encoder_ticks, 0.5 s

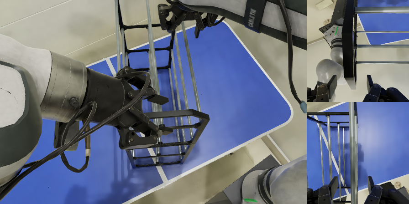R joints -6 -19 11 -121 3 102 32, 453 -253 415, 1 0 -100, -48 -88 0, 59. L joints 2 -29 -22 -127 -58 87 -75, 273 -63 493, -36 -66 -66, 88 -47 -1, 59. Camera 143 47 918, 35 -23 -91, -55 -84 0
1978,1828,2172,669,2088,3211,2407,59,2069,1720,1792,605,1387,3043,1189,59

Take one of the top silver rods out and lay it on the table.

1978,1828,2172,668,2088,3211,2407,15,2070,1721,1793,609,1385,3039,1188,14
